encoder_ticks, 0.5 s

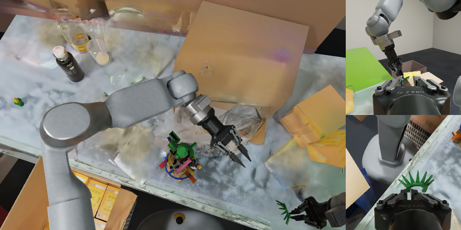R joints -38 -35 -37 129 15 22 -48, 131 -359 183, -8 38 -92, 95 30 4, 9. L joints -27 -75 85 -75 -84 -20 73, 290 -189 343, -72 -64 -26, -66 75 -5, 25. Camera 151 36 1158, 34 -1 -94, -4 -100 0
1616,1655,1630,3521,2223,2302,1501,9,1744,1192,3016,1189,1093,1821,2874,25

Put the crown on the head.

1627,1652,1631,3472,2382,2403,1473,0,1744,1192,3015,1189,1093,1821,2874,23
